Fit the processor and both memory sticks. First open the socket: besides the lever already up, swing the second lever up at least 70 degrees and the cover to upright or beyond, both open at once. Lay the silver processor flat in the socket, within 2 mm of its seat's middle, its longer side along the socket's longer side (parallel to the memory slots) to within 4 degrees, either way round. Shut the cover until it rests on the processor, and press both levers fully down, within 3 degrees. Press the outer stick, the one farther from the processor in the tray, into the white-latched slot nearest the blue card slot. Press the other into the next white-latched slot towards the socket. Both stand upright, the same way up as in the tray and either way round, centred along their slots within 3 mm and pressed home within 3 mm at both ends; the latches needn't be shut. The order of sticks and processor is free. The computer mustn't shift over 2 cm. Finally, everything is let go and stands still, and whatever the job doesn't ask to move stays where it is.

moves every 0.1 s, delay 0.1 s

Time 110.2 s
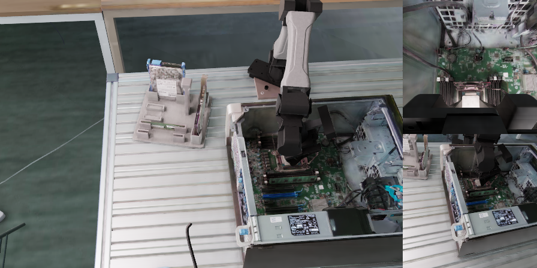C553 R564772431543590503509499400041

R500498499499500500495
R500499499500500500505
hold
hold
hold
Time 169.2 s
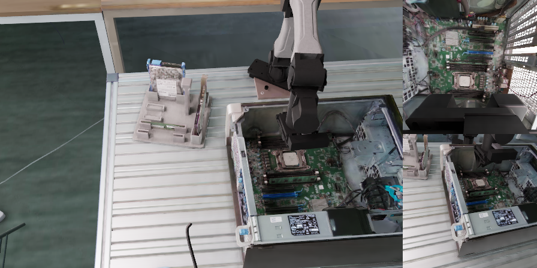C553 R554748431501599484401499489022

R459458491490526503500
R458461494491526503500
R458464498491526503500
R457465500491526503500
R457469505492526503500
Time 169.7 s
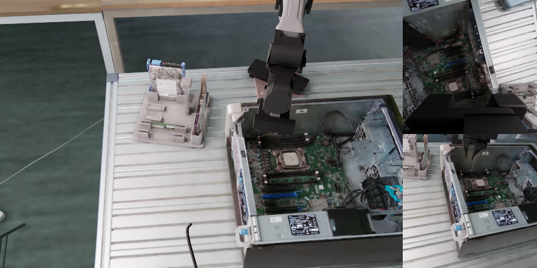C553 R538734427491596474402496521022

R457472507492526503500
R457477511493526503500
R457479514494526503500
R456482515494527503500
R455485516494527503500
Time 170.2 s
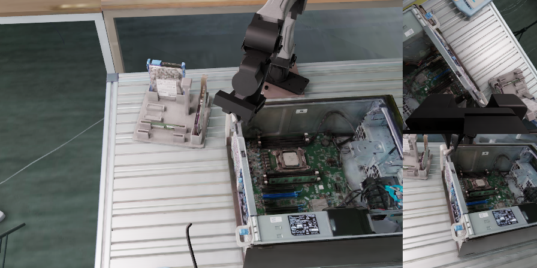C553 R521728429479594472414496551022

R455490517495527503500
R455494517496527502500
R468493511496519502500
R469496512496519502500
R466498513496520503500
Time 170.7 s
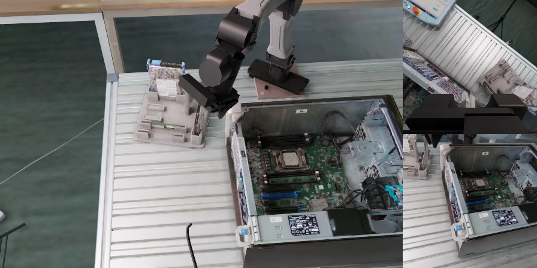C553 R506729435470593478433496574022

R471498512497517502500
R469503515498519502500
R467507514497520502500
R472505513498518502500
R471512518499519500500
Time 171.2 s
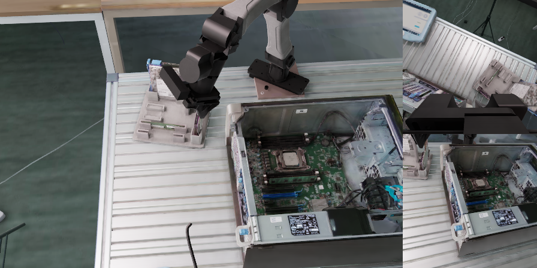C553 R493731438463591482451498587022

R470517518499520500500
R473516518499518500500
R474519522500519499500
R474520523500519499500
R475520522500518499500
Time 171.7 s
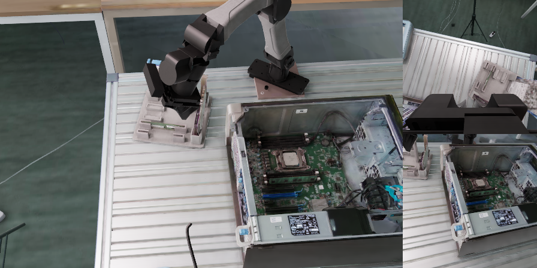C553 R482738443460591489471499596022

R475523526500519499500
R476525528500519499500
R478524529501519499500
R480526531501518499500
R481527530501518499500
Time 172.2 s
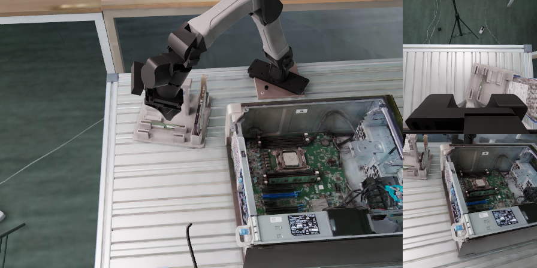C553 R472749451459591498492499600022

R484526530501517498500
R488519524501514499500
R492517518500510499500
R495515513500507500500
R497515512500506499500
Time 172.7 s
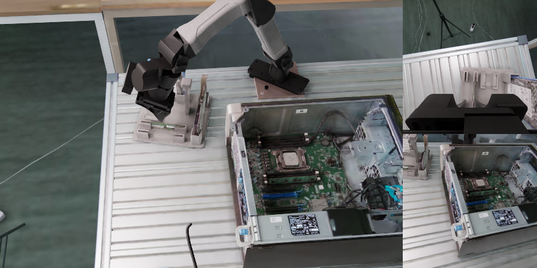C553 R466759458460592504508499600022

R498515513501506499500
R498510512501505499500
R499507510501504500500
R499506509500503500500
R499507509500503500500
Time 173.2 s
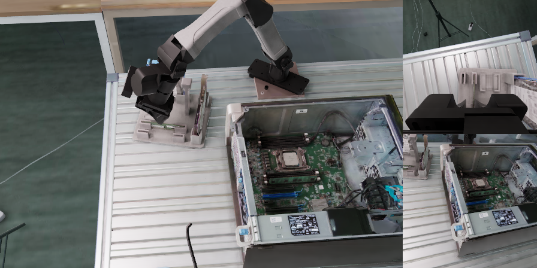C553 R465764459461592506511498599022

R500507509500503500500
R499508508501503499500
R500506508501503499500
R499502508500503499500
R499499507
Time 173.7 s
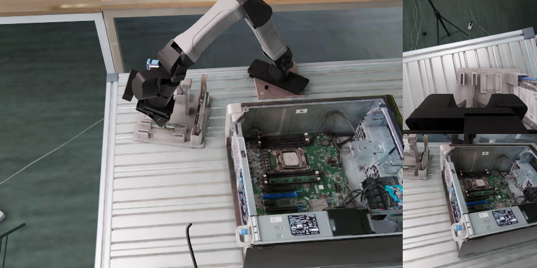C553 R466768460461592506511498599022

R499498507
R499498507
R499498507
R499498506
R500497503
R500497501
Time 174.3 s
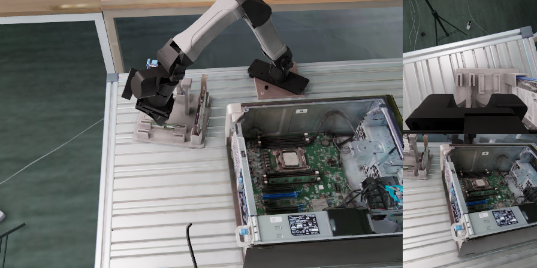C553 R465768461462592507513498599022

R500496500
R500497500
R500497500
R500497500
R500497500
R500497500
R500497500
R500497500
R500497500
R501501500500499501500
R502504501
R501506501
R499506499
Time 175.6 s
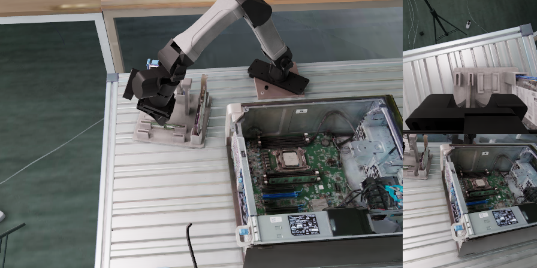C553 R466770462463592508514497599022

R498506499
R498507499500499502500
R498506499
R498503499
R498502499
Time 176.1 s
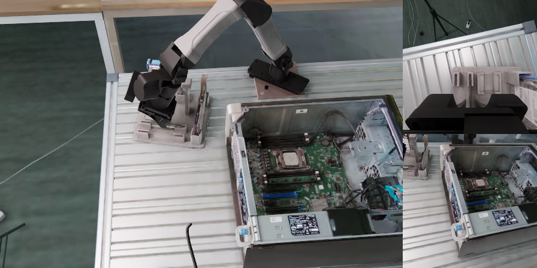C553 R467772462462592507514498599022

R498502499
R498501499
R497500498
R498501499
hold
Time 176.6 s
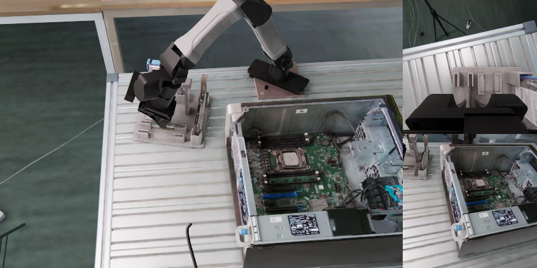C553 R466772462461592507514498599022

hold
hold
hold
R500503500
R500505500
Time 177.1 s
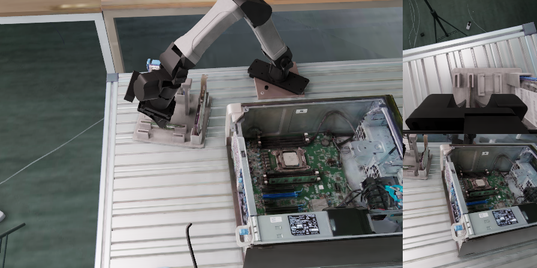C553 R466772462461592507513498599022

R501505500
R502505501
R502505501
R501504500
R501504500501500499478
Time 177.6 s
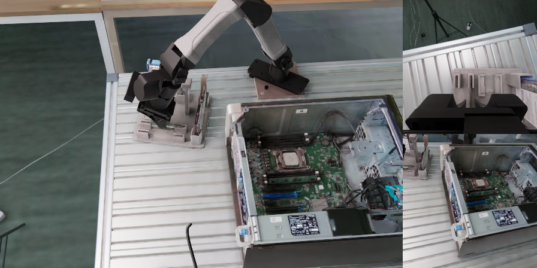C553 R465772462460591507513498599022

R501504500501500499478
R501504501501500499492
R501503501
R501503501
R501503500
R501503500
R501503501
R500503501
R501503501
R501502500
R501502500
R500502500
R500502501
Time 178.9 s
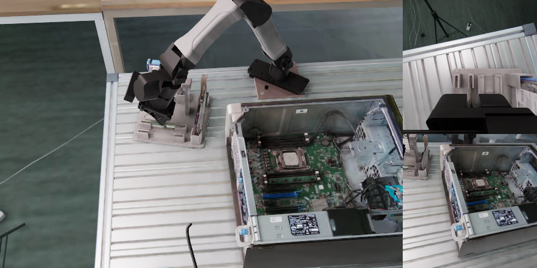C553 R465773462460591507513498599000

R500502501
R501502500
R501502500
R501502500
hold
R500498498499500500500
R500495495
R500493496
R500491496
R500488496
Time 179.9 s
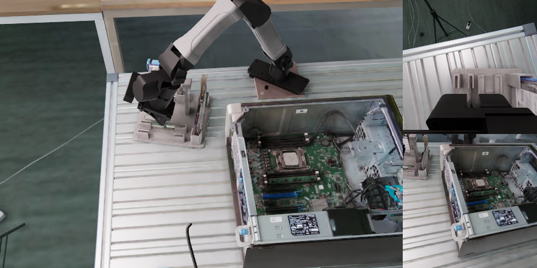C553 R465773462461592508513497599000

R499486495
R498483494497500502500
R497481494497500503500
R497478494497500503500
R496476494497500503500
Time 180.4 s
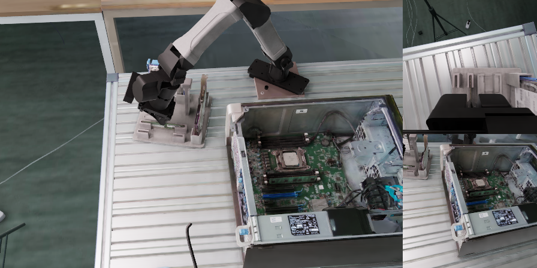C553 R466772462462592508513496599000

R496474494496500504500
R496473494496500504500
R497473494496500504500
R497472495496500504500
R497471495497500504500
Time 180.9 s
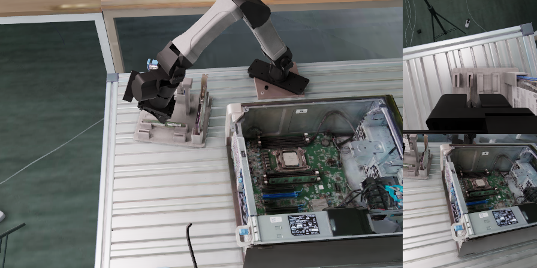C553 R466771463464593509513495599000

R498470495497500504500
R497472495496500504500
R496474495496500505500
R496475494496500505500
R496475494496500505500
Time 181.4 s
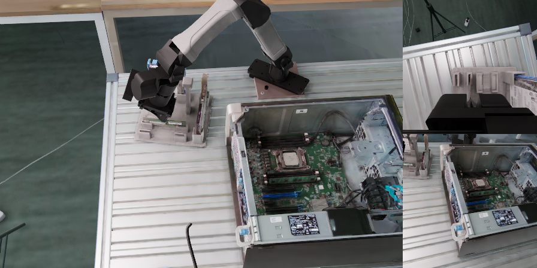C553 R467769463465593510513494599000

R496475494496500505500
R495476494496500505500
R495477495496500505500
R496480495496500505500
R497485496497500504500
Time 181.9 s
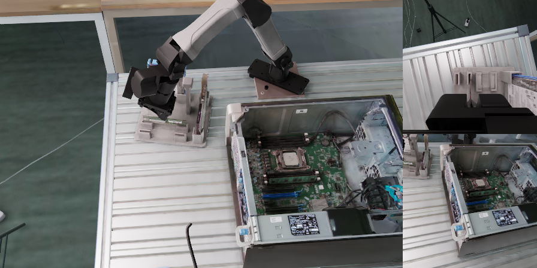C553 R467766463465593509513495599000

R497492496498500503500
R498499497
R499501498
R499502498
R499501499
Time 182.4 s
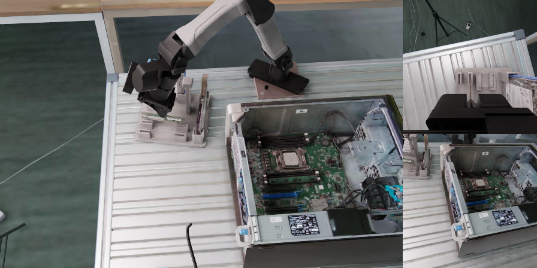C553 R467763462462592507513497599000

hold
hold
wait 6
R501484494501493501500
R501466487502485502500
R502454481502478504500
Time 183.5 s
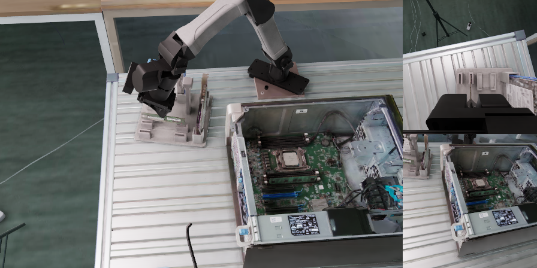C553 R467762461462592507510497599000

R500449478501474507500
R505452481502473506500
R509456484504472505500
R512460485504472504500
R514462485504472504500
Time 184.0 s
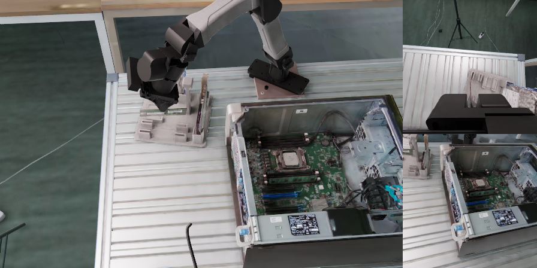C553 R469744453455589496481494598000

R517464486504472504500
R519465487504472504500
R522468488505472503500
R523470488505471503500
R524473488505471503500
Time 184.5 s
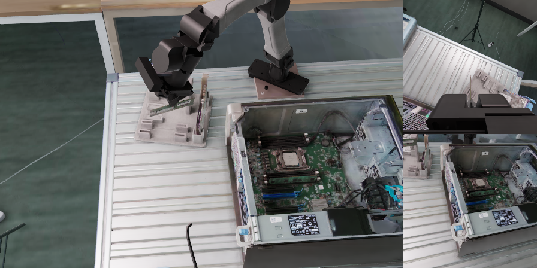C553 R477732446455588486450488586000

R525476488504471503500
R526478488504472502500
R527479489504472502500
R526481488504472502500
R526481487503472503500
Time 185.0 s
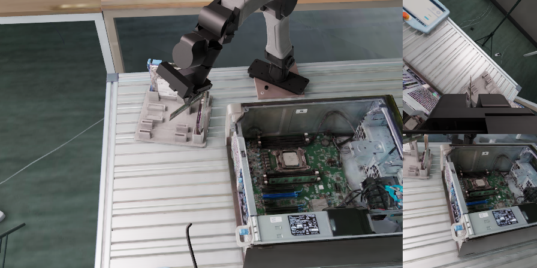C553 R488725441460588476425483564000

R526482487503472503500
R526483487503472503500
R526485487502472503500
R526486487502472504500
R527488488503471503500
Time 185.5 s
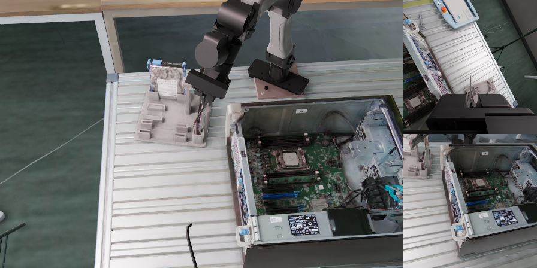C553 R499720435467588467409479535000

R527491488504471503500
R517494492502479502500
R515494493502481503500
R515494494502483502500
R517495494502482502500
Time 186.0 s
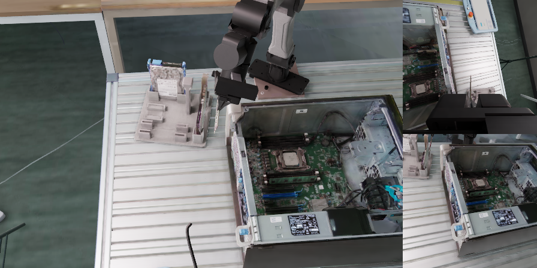C553 R508718430475589461403475507000

R512496496501486501500
R509496497501488501500
R509497498501489501500
R510497498502489501500
R511498498502489501500
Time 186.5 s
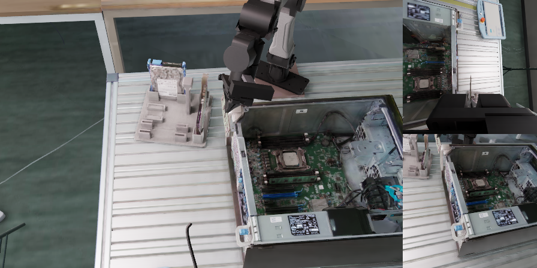C553 R513717428479589459404474493000

R510498498501490501500
R509497497501490501500
R507498499501492501500
R505498500501494500500
R503499501501496500500
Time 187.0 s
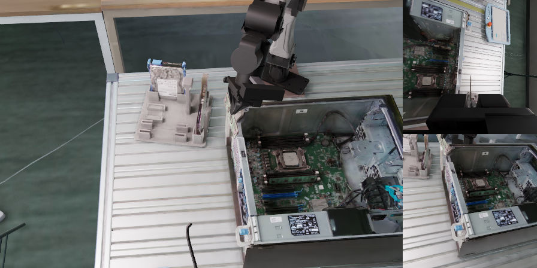C553 R516717427482589458405473483000

R502498502501496500500
R502498502501497500500
R502498502501497500500
R501498500
R500497499
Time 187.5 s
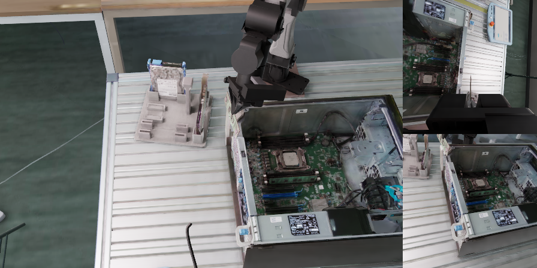C553 R517717427483590459405474481000

R500498500
hold
hold
hold
R509502496501493500500
R519503493502485501500
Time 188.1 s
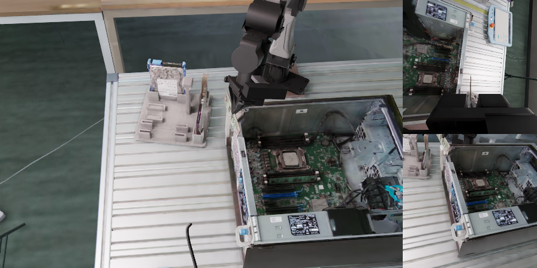C553 R517717427484590458406473479000

R527505490503478501500
R529507490504476502500
R528509491505475502500
R528511493505475502500
R528513494506475501500
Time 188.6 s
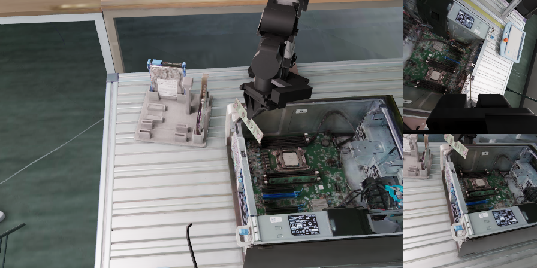C553 R528717422494590457416472453000

R528516494507475501500
R529518495507475501500
R528521494507475501500
R527526495509475501500
R526529496510475501500
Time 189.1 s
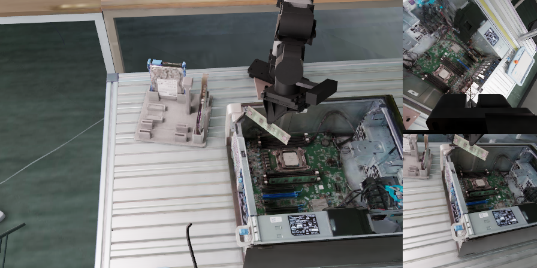C553 R540718420505592460437472428000

R524534495511475501500
R523539494512475501500
R521544495513475501500
R520545496513475501500
R519547497514475501500
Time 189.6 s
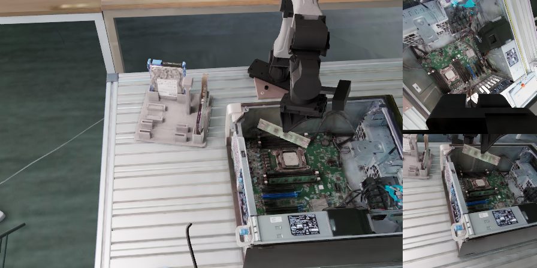C553 R551724418514594470464476410000

R518548497514475501500
R517552498514475500500
R516555499514475500500
R513556500513478500500
R510554500511482499500
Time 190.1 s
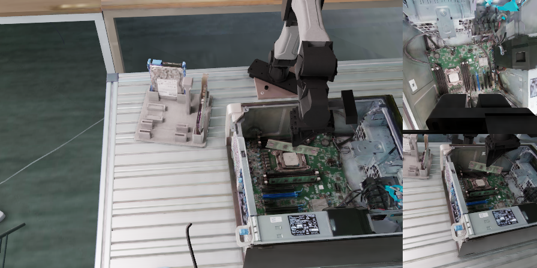C553 R558737416520597486495487401000

R507549500509486499500
R504537502507491499500
R502534503506494500500
R502533503506497500500
R501534505506498500500
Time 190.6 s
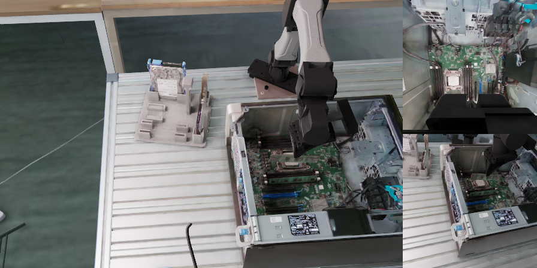C553 R560746415522597493509491401000

R501530506506499500500
R500529506507500500500
R500528505506500500500
R500530505506500500500
R500532507507500500500
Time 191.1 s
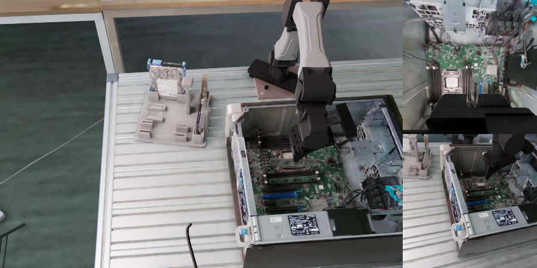C553 R561750414522597493510490401000

R500531507507500500500
R500529507507500500500
R500526507507500500500
R500524507506500500500
R500523506506500500500
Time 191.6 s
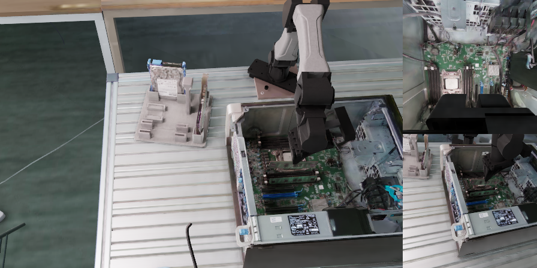C553 R561753415522597494510491401000

R500522507506500500500
R500521507506500500500
R500518506505500500500
R500511503503500500500
R500504501
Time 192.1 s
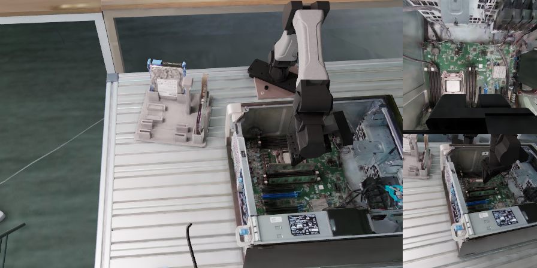C553 R561758416522597498510496401000

hold
hold
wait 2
R499502500500501503500
R498505500500502506500
R497505501500502507500
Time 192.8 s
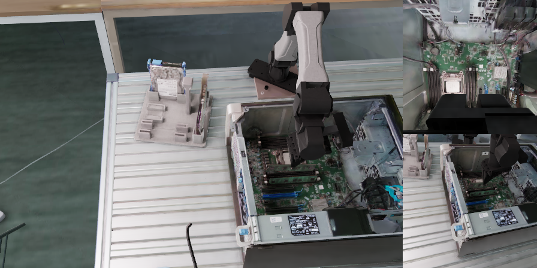C553 R561759416522598498511496401000

R495506502501503507500
R494507502501503506500
R494505501501503505500
R495504502501503504500
R496502501501503503500
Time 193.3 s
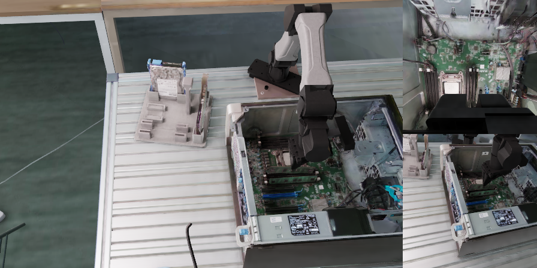C553 R561761416517599498512496401000

R496501501501503502500
R496500501501503502500
R496500501500503502500
R497500501
R498500501
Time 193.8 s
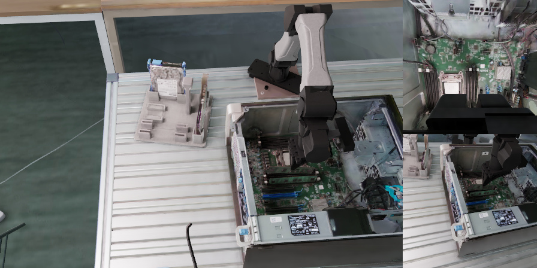C553 R561762416516599498510496401000

hold
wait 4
R500498499
R503499499
R505499499
R507500500501499500500
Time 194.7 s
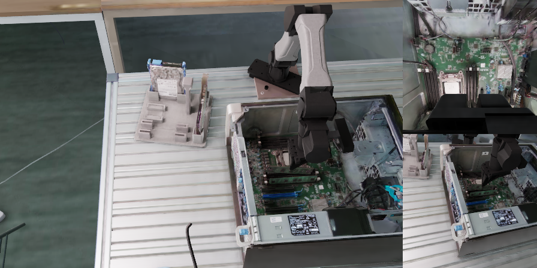C553 R560762416515599498509497400000

R507500501
R506501500
R505501500
R503501500
R502501500
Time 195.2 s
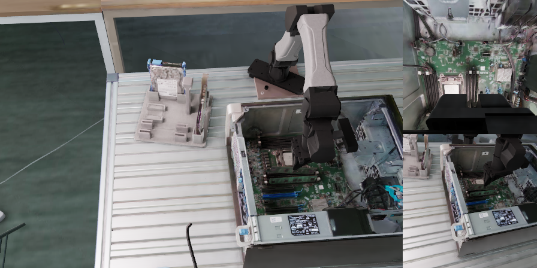C553 R563762416514599498510497401000

hold
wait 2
R501503500
R500504499
R500504499501500500500
R500505499
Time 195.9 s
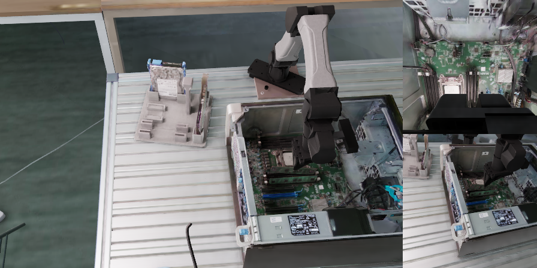C553 R563763417514599499510498401000

R499506499501500500500
R499505499
R499504499
R499503499
R500503499
R500503499
R500502500
